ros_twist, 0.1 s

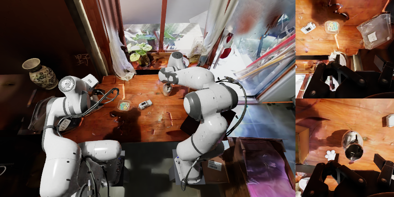R 582 -180 196, 16 3 -99, -17 99 0, 89. L 347 333 392, 45 -1 -89, 2 100 0, 89. Camera -198 0 1203, 52 0 -85, -2 -100 -1

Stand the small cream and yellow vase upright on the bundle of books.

right_twist: {linear: {x: 0.007, y: -0.002, z: -0.060}, angular: {x: 0.00, y: 0.00, z: 0.00}}
right_gripper: {position: 0.089}
left_twist: {linear: {x: 0.000, y: 0.000, z: 0.000}, angular: {x: 0.00, y: 0.00, z: 0.00}}
left_gripper: {position: 0.089}
